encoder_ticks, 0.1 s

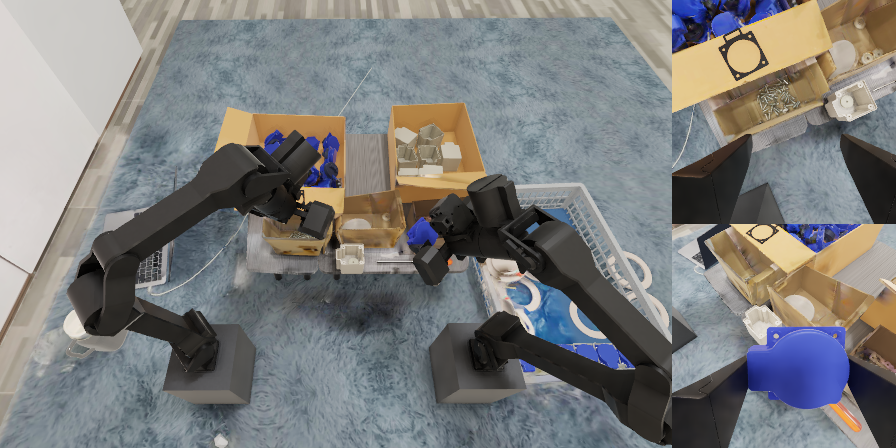R joints 36 44 53 -54 -9 -9, 169 -154 215, 47 54 -70, 75 -66 0, 59. L joints -49 80 84 -73 -9 -23, 218 103 218, 36 -16 -92, -40 -92 0, 62. Camera -197 15 822, 55 0 -84, 0 -100 0
2457,2545,2648,1430,1945,1948,59,1492,2959,3004,1217,1943,1783,62

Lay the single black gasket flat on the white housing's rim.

2457,2545,2648,1430,1945,1948,48,1518,2989,3030,1210,1945,1768,62
